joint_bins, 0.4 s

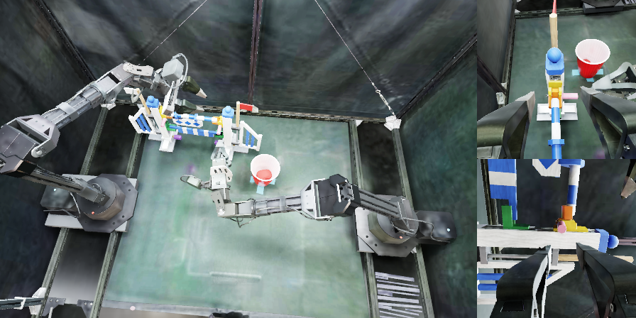R joints 3 49 -22 -96 85 23, 191 94 168, 98 17 3, -5 11 99, 27. L joints 63 -10 24 -65 61 92, 270 153 282, -1 -88 -48, -100 1 0, 49. Camera -229 14 984, 42 2 -91, 8 -100 1

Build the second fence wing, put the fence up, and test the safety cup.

done
